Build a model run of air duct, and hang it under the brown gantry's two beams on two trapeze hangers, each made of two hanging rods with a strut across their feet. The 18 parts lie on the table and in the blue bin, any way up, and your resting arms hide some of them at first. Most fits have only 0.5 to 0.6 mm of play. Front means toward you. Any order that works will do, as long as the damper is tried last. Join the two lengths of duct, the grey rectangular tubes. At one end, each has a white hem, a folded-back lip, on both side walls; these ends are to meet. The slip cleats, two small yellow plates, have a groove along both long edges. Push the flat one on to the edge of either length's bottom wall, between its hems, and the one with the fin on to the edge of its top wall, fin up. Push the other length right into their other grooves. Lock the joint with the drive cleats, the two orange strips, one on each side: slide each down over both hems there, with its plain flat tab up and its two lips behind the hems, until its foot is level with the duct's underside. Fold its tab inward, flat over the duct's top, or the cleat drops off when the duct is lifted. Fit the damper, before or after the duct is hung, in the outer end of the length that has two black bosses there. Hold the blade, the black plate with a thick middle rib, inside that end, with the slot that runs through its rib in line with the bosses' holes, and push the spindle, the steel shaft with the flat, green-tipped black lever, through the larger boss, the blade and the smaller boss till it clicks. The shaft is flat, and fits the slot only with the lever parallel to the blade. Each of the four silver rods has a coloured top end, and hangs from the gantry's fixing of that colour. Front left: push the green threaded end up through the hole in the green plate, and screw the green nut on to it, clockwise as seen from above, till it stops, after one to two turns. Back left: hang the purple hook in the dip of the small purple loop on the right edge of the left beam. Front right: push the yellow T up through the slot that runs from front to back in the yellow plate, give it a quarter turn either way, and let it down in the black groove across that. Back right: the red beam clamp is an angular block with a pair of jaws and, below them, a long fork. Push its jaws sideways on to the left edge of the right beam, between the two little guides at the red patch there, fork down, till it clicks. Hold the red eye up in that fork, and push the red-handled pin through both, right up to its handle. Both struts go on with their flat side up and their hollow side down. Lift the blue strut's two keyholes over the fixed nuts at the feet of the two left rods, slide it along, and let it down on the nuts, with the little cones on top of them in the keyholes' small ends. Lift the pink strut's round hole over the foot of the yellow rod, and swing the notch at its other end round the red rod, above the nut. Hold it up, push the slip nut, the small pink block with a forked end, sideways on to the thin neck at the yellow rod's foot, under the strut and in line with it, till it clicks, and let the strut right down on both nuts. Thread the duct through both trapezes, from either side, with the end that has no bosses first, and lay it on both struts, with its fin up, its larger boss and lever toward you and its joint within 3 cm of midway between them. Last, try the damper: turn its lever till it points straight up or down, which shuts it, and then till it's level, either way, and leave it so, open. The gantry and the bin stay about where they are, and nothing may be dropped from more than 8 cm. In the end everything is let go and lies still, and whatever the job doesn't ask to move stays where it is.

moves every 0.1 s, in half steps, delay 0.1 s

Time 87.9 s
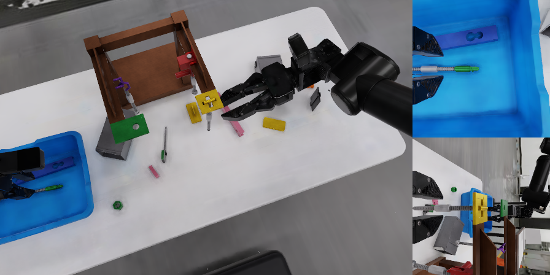C571 R505658319409529469468500595025e594602272 L382694283499600503519504402028e405600203

R499518445485526508500 L501550496
R487524437483530507500 L500538494
R485526430480530508500 L499528496
R485526430480530508500 L501522498
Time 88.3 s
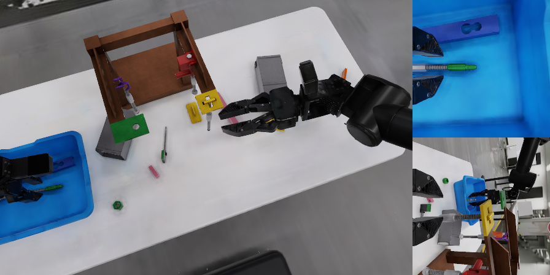C571 R505661311403522488490508599029e609601264 L382703282499600503519503402028e409603207

R485528430480530508500 L501512498
R486526432480532508500
R486528432480532508500
R487528430482530509500e518532451
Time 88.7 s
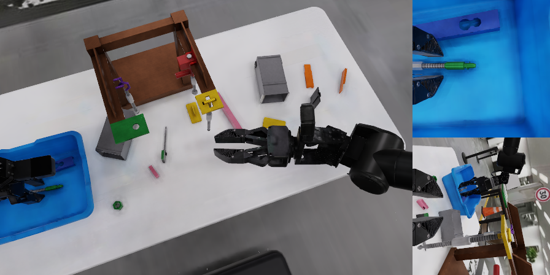C571 R501667299402516510514521597029e617604256 L382705282500600503520503402028e410603208

R486526434483530507500e510536451
R486520445483528507500
R488512460489518507500
R492514468492514504500
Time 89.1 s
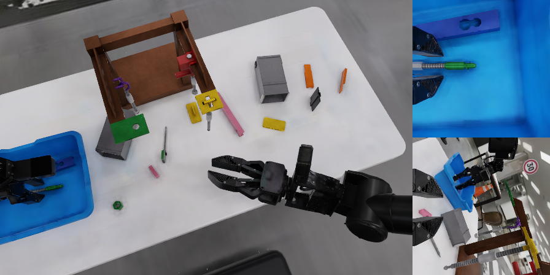C571 R498671287405513529532532589029e618610247 L382705282499600503519503402028e410603208

R494514475491514503500
R494512473492512504500
R496508480495510503500
R497508484496508501500
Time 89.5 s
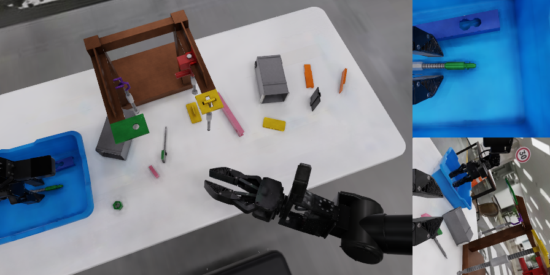C571 R497673282408512537539538584029e617614244 L382705282499600503519503402028e410603208

R497506489496508501500
R497506489495506503500
R498506487495506503500
R497508489496508501500
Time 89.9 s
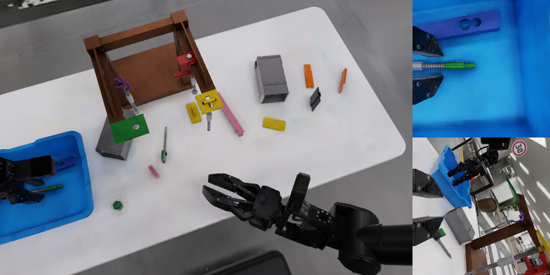C571 R496674280410512542543541581029e616616242 L382705282499600503519503402028e410603209

R499506491
R499502496 L502500501500500500472
L502500501500500500472
L500500500500500500482
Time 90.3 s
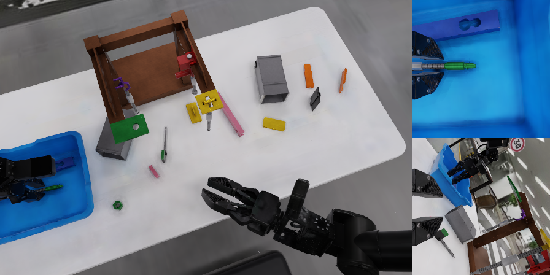C571 R496675278411513544545542579029e616617240 L382705282499600503519503402013e410603209

L498502499500500500493
L500502500500500500493
L500500500500500500493
hold
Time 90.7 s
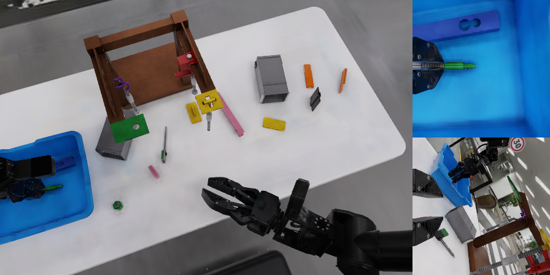C571 R496675278411513544545542579029e616617240 L382705282499600503519503402008e410603208

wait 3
L500490500
L500480500
L501456498
L503438499
L504430501
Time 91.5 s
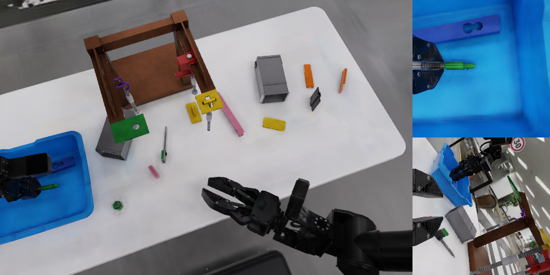C571 R496675278411513544545542579029e616617240 L382699282499600502519502402008e407602205

L506428502
L503454503
L504452506
L506436500
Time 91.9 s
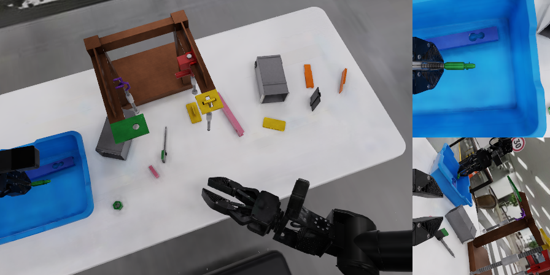C571 R496675278411513544545542579029e616617240 L382688282499600502519502402008e402598200

L503450505
L528466505506494494493
L554466501507488485493
L546472500506492489493
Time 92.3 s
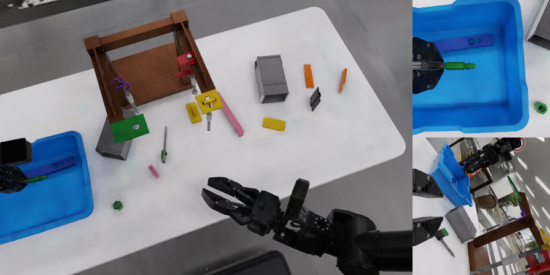C571 R496675278411513544545542579029e616617240 L386678282502600505523504403008e400595196

L549480504508490488493
L563480502509486484493
L569478502510486482493
L571478502510486482493
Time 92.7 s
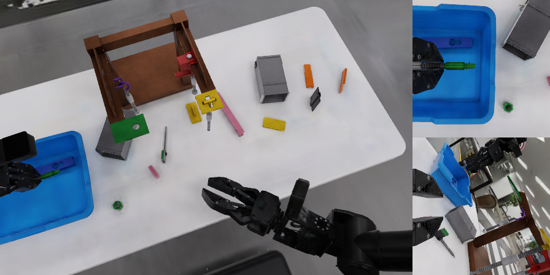C571 R496675278411513544545542579029e616617240 L398673283512599512532507406008e398596191

L569478502510486482493
L570478504510486482493
L568480503510486482493
L571478502510486482493
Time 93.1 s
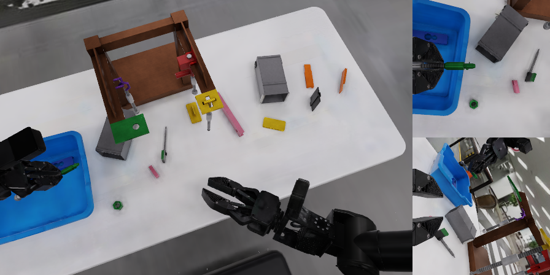C571 R496675278411513544545542579029e616617240 L412669284523595521544509411008e398597187

L567478501510486482493
L569482502510486482493
L571486502511484480493
L571486502511486480493
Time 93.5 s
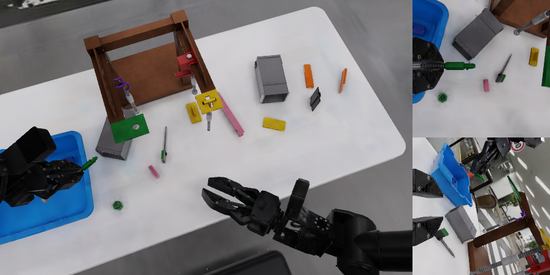C571 R496675278411513544545542579029e616617240 L426665285532589531555509417008e399601182

L569490502510486482493
L573494501510484482493
L571498500510486482493e533550477
L570502500511486480493e540554475
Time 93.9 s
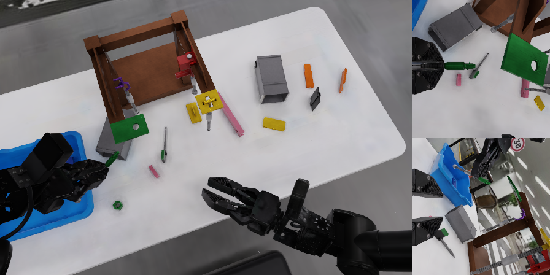C571 R496675278411513544545542579029e616617240 L441664286539582542566508425008e403608178

L571506500511484480493
L568508499508486482493
L570508500509486480493
L570510500511484480493
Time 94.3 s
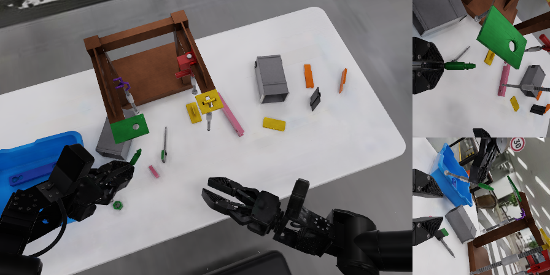C571 R496675278411513544545542579029e616617240 L455665287543573553574504433008e412619173

L570510498510486482493
L571510500509486480493
L573510501511484480493
L570512500510486482493
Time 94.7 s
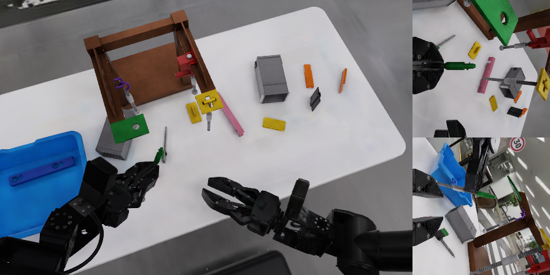C571 R496675278411513544545542579029e616617240 L469667288545562564582499443008e424628167

L562510497508488484493
L549510497505490485493
L540510499504492489493
L530508499505492491493
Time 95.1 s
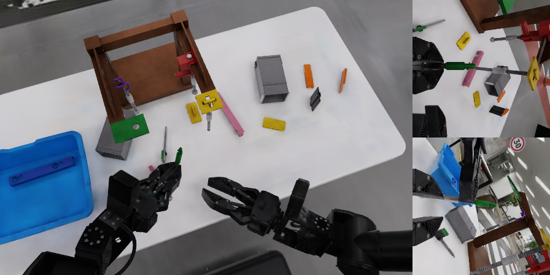C571 R496675278411513544545542579029e616617240 L480668288546553571586493450008e436633161

L528504499504496493493
L522506497502496494493
L517504499502496494493
L515504499
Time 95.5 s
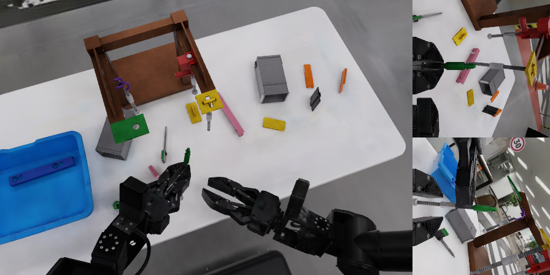C571 R496675278411513544545542579029e616617240 L485669288545549574588490453008e441634159

L515504501501496496493
L516502501504496495493
L515504499
L507504498
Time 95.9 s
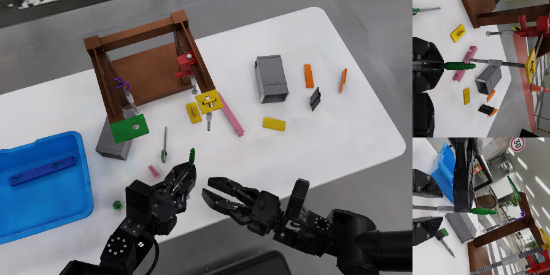C571 R496675278411513544545542579029e616618240 L488670288545547576589489455008e443635157

hold
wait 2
R490502505500502500500
R480504510500506500500
R470504513498506499500
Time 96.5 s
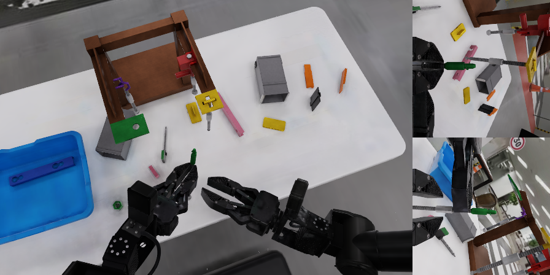C571 R495676279412513545546542578029e615618240 L489670288545546576589488455008e444635157

R468504515499504497500
R472502516501504498500
R481500513
R486502510
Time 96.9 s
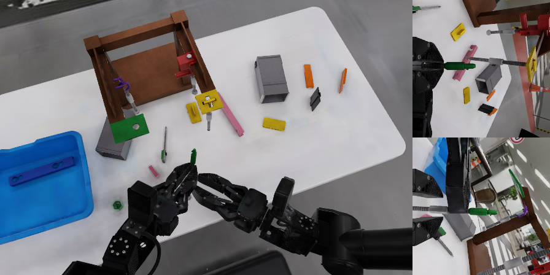C571 R489677281414514548549542576029e611621241 L489670288545546576589488455008e444635157

R486502510
R485500508
R487500506
R487500506
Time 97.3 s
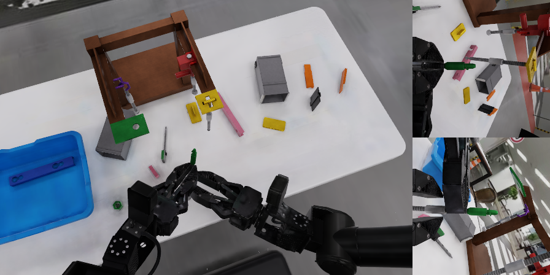C571 R487677283414514548550542576029e609622241 L489670288545546576589488455008e444635157

R487500508
R489500509
R494500506500502500472
R497500501500502500472
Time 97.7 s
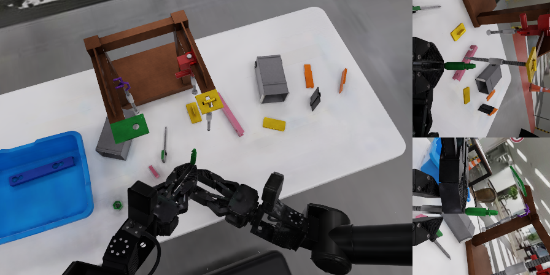C571 R485678284414514549550542576024e607623242 L489670288545546576589488455008e444635157

R498498499500500500482
R494496494499498502488
R494496494499498502488
R494496494499498502488
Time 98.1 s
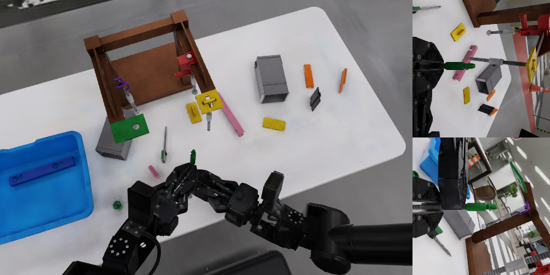C571 R485678285415515550551542575013e607623242 L489670288545546576589489455008e444635157

R496496494
R496496494
R496496494
R496496494
R496496494
R496496494
R496496494
R496496494
R496496494 L500500500500500500514
R496496494 L500500500500500500511
R495496496 L500500500500500500508
R503504505
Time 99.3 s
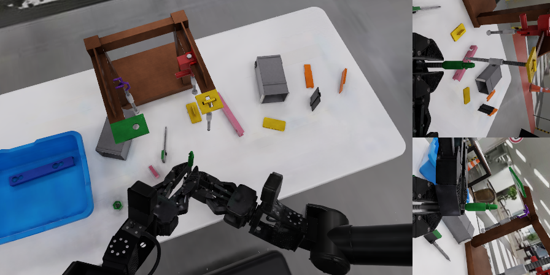C571 R484677284414514548549543576013e607623242 L489670288545546576589489455016e444635157

R504504506
R503502503
R503502503
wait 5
L496494492
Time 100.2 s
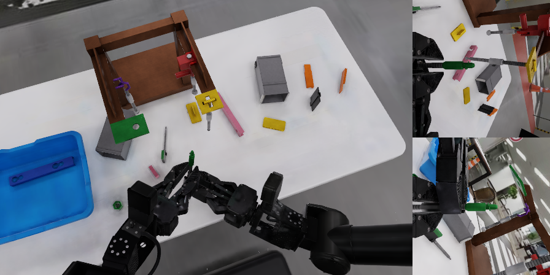C571 R485677284414514549550543575013e607623242 L489670288545546576589489455017e444635157

L491490482
L480484466497502501500
L471480453497504503500
R489496507504498499490 L464486461496510511525
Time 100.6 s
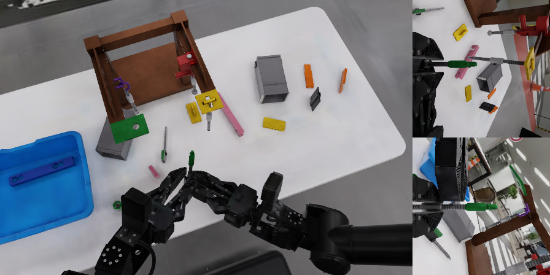C571 R485677284414514549550543575013e606623242 L486667283545547576588488454017e441633154

R480494515511498497490 L463500471492516516525
R460486527520496498490 L462506488491520520517
R445482539525494495490 L463508496493522523505
R457482536520496496490 L472506501494516517500
